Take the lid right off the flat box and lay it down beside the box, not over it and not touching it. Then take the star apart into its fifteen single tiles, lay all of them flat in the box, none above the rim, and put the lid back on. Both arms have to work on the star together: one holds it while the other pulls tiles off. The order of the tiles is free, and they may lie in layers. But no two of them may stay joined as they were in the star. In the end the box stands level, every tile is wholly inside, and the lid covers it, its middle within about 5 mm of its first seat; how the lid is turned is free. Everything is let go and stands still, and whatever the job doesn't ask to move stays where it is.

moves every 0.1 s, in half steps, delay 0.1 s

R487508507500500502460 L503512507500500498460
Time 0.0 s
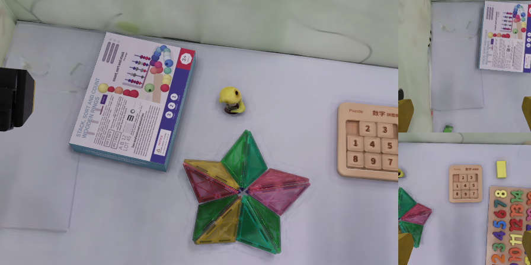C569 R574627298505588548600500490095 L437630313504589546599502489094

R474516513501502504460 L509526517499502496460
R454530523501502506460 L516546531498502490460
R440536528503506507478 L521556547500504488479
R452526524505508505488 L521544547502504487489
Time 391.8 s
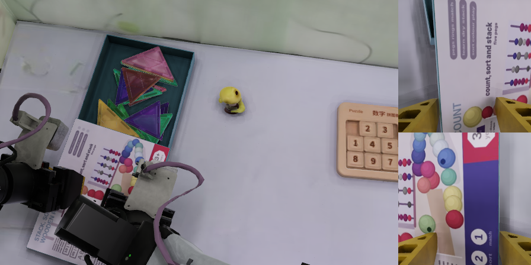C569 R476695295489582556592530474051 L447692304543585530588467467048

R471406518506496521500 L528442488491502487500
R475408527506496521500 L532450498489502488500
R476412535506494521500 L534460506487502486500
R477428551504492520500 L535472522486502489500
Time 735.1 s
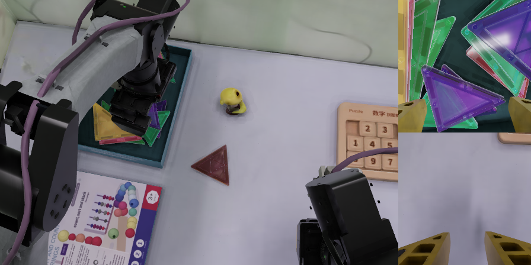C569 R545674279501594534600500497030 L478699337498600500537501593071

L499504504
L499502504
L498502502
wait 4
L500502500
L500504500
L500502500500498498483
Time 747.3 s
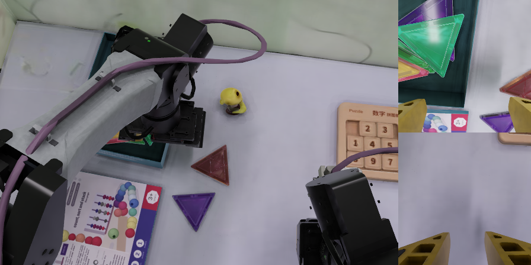C569 R545674279501594534600500498030 L486689321500600500599501487071

L466488566500566498500
L464490566500566498500
L466492568500564498500
L466494568500564498500
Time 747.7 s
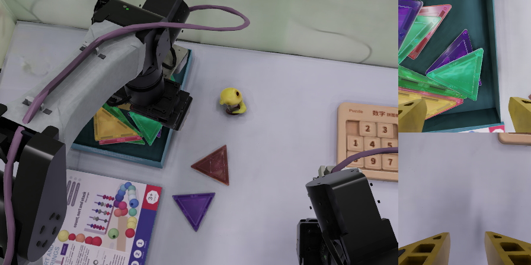C569 R545674279501594534600500498030 L480689332500600500591500459071

L466496566500564498500
L466496564500564498500
L467498561500562498500
L470498557500558500500
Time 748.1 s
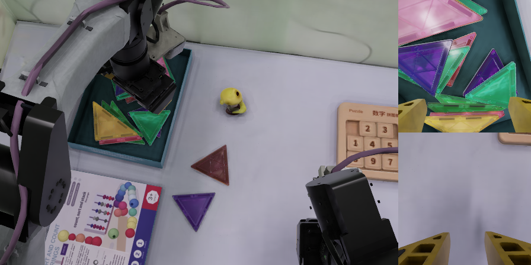C569 R545674279501594534600500498030 L473691344500600500574500432071

L476498545500548500500
L480498534500540498500
L483498528500534498500
L485498525500528498500
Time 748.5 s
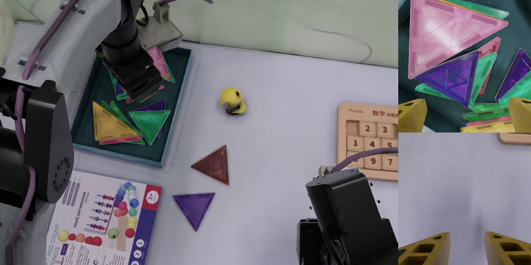C569 R545674279501594534600500498030 L470692349499600500560500420071

L487500525500524498500
L490498522500518498500
L491500518502514498500
L493502516502508498500
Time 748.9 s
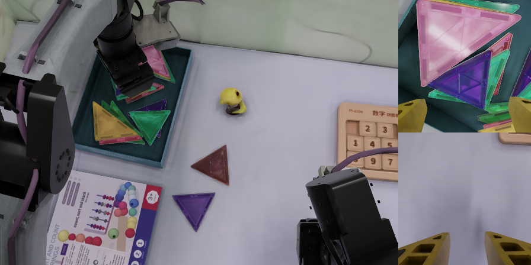C569 R545674279501594534600500498030 L468693352499600499550500414071

L493504518502506498500
L493506518
L495502515
L497496515
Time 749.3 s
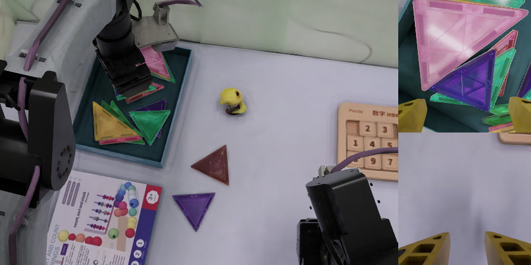C569 R545674279501594534600500498030 L467695352499600498548499412071

L499492515
L499492515
L499492515
L498492513
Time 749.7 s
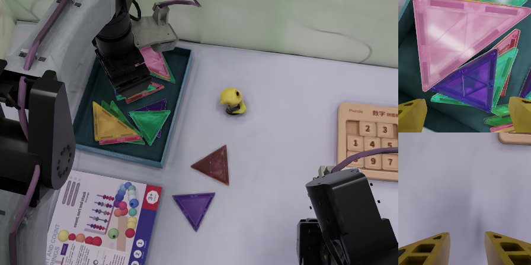C569 R545674279501594534600500498030 L467694353499600499547499412071

L499496506
hold
L504502499
L504502499
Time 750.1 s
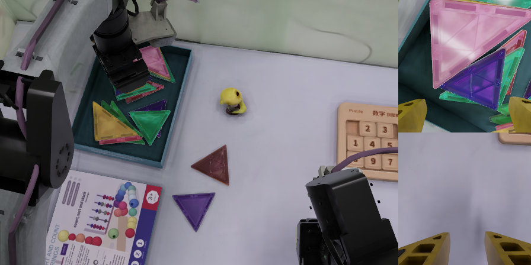C569 R545674279501594534600500498030 L467694354500600500547500412071

L504500499
L504498499
L504498499
hold
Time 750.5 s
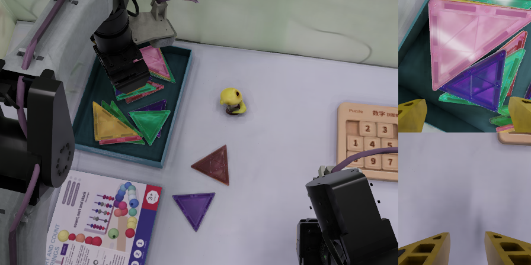C569 R545674279501594534600500498030 L467694354500600500547500412071

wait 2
L502504500
L502510498
L502516498
L501522494
L499526494
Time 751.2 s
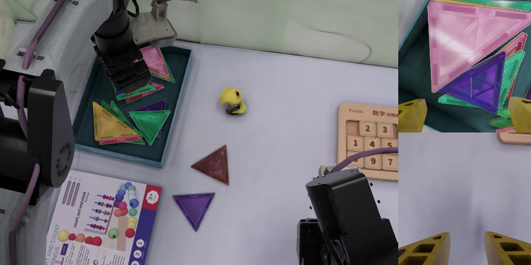C569 R545674279501594534600500498030 L467695354500600500547500412071

L499524494
L499522496
L499520496
L499520494
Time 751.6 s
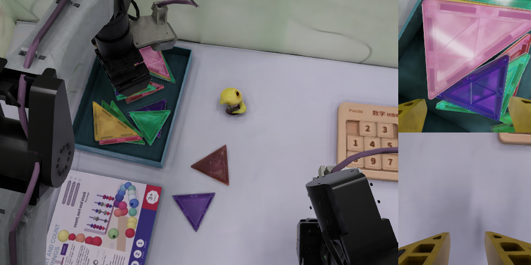C569 R545674279501594534600500498030 L467697354500600500547500412071

L499518494
L498516492
L498514492
L498514492
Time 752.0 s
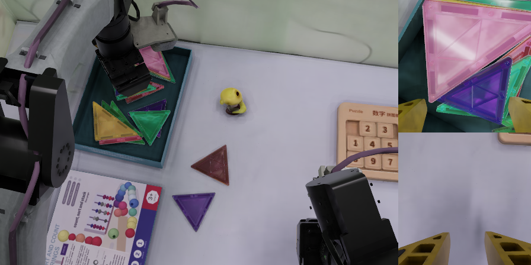C569 R545674279501594534600500498030 L467698355501600501547500412071

L498514492
L498510492
L499506496
L500504498
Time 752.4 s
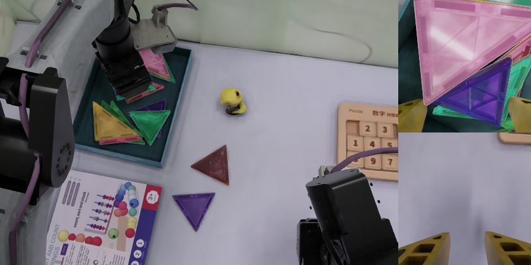C569 R545674279501594534600500498030 L467699354500600500547499412071

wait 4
L504500501
L506502501
L504502501
L503498504
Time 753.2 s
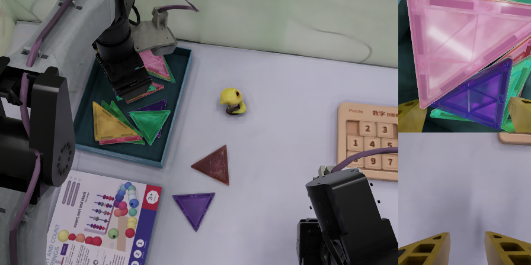C569 R545674279501594534600500498030 L467700354500600499547499412071

L500498502500498500483
L503498504500498500483
L503498504500498500491
L503496504502498500494
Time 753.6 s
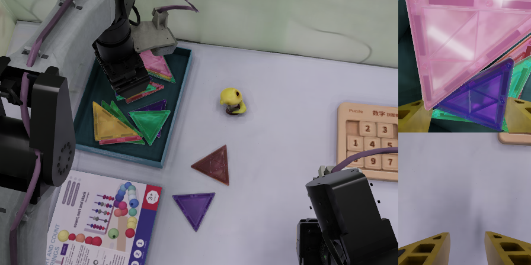C569 R545674279501594534600500498030 L467700354500600499547499412061

L501498504502498500494
L500498502502498500494
L500498502502498500504
hold
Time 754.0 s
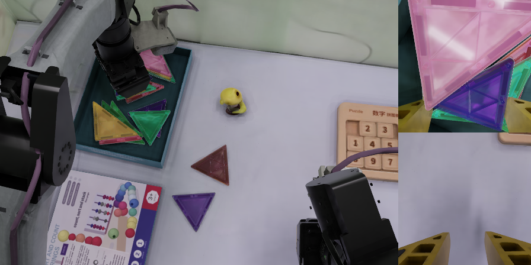C569 R545674279501594534600500498030 L467700354500600498548499412061

hold
hold
hold
hold
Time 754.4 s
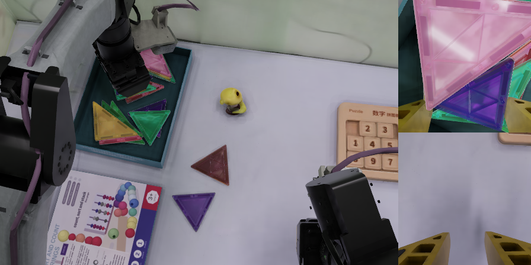C569 R545674279501594534600500498030 L467700354500600499548499413061

L495496497
L493496497
L493494495
L493490495
L495482495
L495474495
L497468494
L498464498
L505464493502492500500
L514466489502482500500
L512468489502484500500
L514468487502480500500
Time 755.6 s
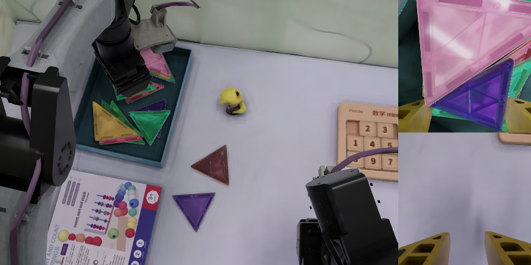C569 R545674279501594534600500498030 L467699354500600498553499415061

L517470484504480499500
L519470482504480499500
L519468484504480499500
L518466490506480499500
